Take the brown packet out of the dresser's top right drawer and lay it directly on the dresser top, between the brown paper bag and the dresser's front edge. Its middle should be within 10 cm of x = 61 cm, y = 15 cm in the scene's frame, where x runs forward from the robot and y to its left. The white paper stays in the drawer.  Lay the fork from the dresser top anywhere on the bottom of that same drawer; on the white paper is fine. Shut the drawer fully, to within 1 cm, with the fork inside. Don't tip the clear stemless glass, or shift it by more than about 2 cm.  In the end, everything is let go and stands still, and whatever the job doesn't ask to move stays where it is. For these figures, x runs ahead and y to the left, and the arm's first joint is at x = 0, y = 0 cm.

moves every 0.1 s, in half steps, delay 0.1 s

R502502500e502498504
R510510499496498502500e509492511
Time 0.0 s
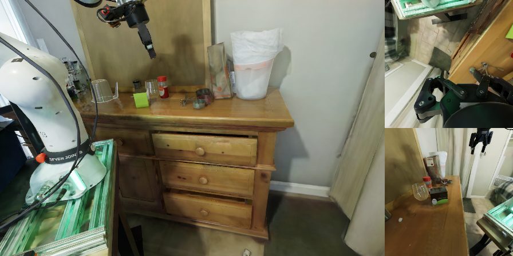C527 R463519431526596492479514597087e354450360

R524522497493494505500e523480525
R539536493489490507500e539468541
R559550491483486512500e560458561
R575564487482480514500e582448575
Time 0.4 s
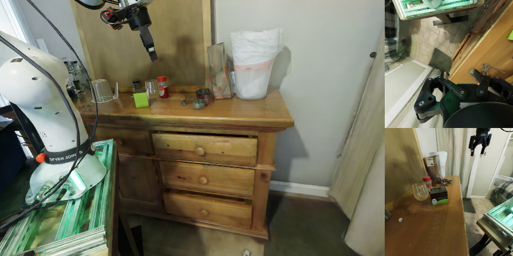C527 R465524430523597489476516596087e358447364

R587580485480476521500e607442585
R595592486481472525500e632440588
R599608486482468530500e658442589
R599622484486464536500e683448582
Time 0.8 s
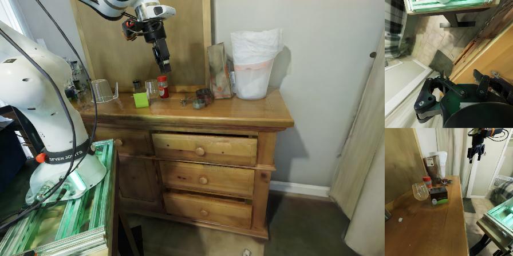C527 R476537426515597482463523590087e371441374

R595638482491462541500e706460569
R591650483497460545500e724476551
R583660484506458546500e737494529
R573668489516458546500e746512502
